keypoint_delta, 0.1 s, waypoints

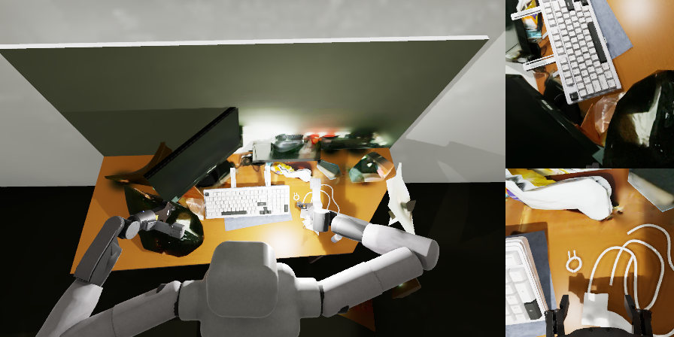R 274 1163 415, 3 85 53, 100 1 -7, 70. L -323 1025 345, 30 80 52, -23 59 -77, 0. Camera 1258, 1 89 46, 100 -1 0

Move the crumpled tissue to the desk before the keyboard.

R502557500500499502500499501 L499500501
